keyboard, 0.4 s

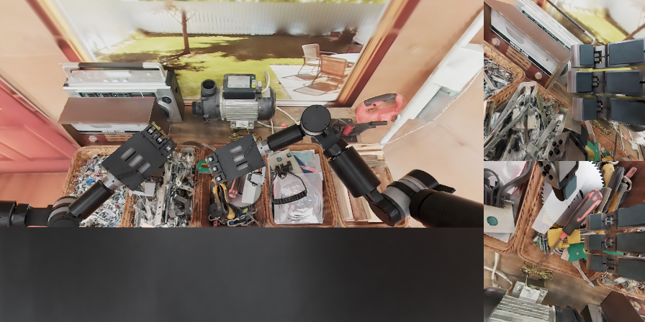R 4 728 318, 25 90 37, 93 -12 -34, 44, tips -112 -62 133, -110 -113 134, -86 -132 134, -63 -152 127. L -249 641 344, -26 83 49, 15 -47 87, 0, tips -114 76 122, -83 77 102, -58 93 106, -37 112 99. Base. Head 0 63. Camera 864, 1 89 45, 100 -1 0

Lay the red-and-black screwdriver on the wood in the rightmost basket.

R> a6 f12 w1 x1 L> a6 f13 w6
